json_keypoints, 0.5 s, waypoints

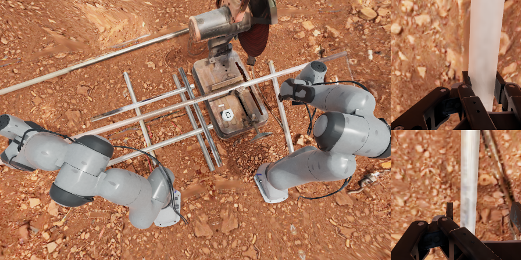R 390 -491 115, 0 0 -100, 10 99 0, 67. L 360 809 164, -1 5 -100, 99 16 0, 28. Camera -36 133 1264, 29 -6 -96, -19 -98 0
{"right": {"points": [390.4, -491.1, 235.4, 386.0, -534.1, 115.2, 394.9, -447.2, 115.5]}, "left": {"points": [361.3, 802.6, 284.0, 383.7, 812.6, 164.1, 335.9, 805.0, 164.3]}}

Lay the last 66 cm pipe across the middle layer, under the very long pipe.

{"right": {"points": [393.1, -496.4, 169.5, 389.0, -539.6, 49.3, 398.8, -452.4, 49.6]}, "left": {"points": [361.4, 802.6, 283.9, 369.8, 810.4, 164.0, 350.0, 807.2, 164.1]}}
